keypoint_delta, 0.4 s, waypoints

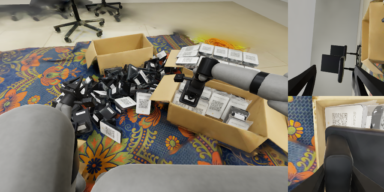R 251 524 509, -2 99 15, 45 -12 88, 32. L -275 434 505, 34 -20 92, 7 98 18, 56. Base. Camera 779, 1 72 69, 100 -2 0

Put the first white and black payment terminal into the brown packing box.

R498527501517496525488504470 L500500500500504501500496499
